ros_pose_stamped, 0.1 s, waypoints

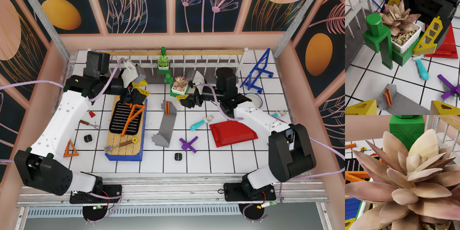R 343 -40 223, 33 90 -27, 94 -33 7, 60. L 301 92 295, 24 -83 -50, -96 -28 0, 35. Camera -164 1 945, 48 0 -88, -1 -100 0
right_pose: {position: {x: 0.3428, y: -0.0403, z: 0.2231}, orientation: {x: -0.636, y: -0.479, z: -0.508, w: 0.328}}
right_gripper: {position: 0.0598}
left_pose: {position: {x: 0.3007, y: 0.0920, z: 0.2948}, orientation: {x: 0.693, y: -0.518, z: 0.400, w: 0.301}}
left_gripper: {position: 0.0349}

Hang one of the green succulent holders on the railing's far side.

right_pose: {position: {x: 0.3099, y: -0.0246, z: 0.1966}, orientation: {x: -0.564, y: -0.578, z: -0.397, w: 0.436}}
right_gripper: {position: 0.0457}
left_pose: {position: {x: 0.2946, y: 0.0822, z: 0.2971}, orientation: {x: 0.669, y: -0.553, z: 0.382, w: 0.319}}
left_gripper: {position: 0.0348}
